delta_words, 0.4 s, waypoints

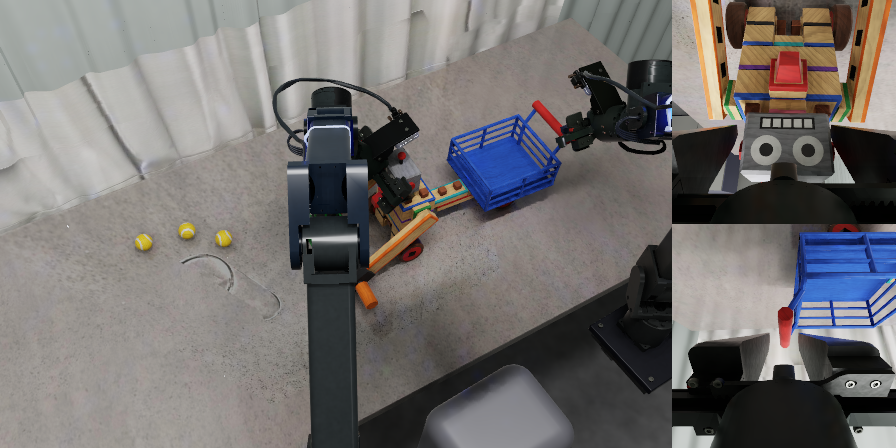R 408 844 823, -30 71 64, -91 -1 -42, 30. L 97 870 730, 62 74 28, -43 2 90, 83. Camera 1037, 0 81 59, 100 1 0

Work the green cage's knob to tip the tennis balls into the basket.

R left 56 up 4 near 9 tipnear 3 tipright 1 open 49 L left 33 up 43 near 13 tipnear 1 ccw 4 tipright 2 open 1
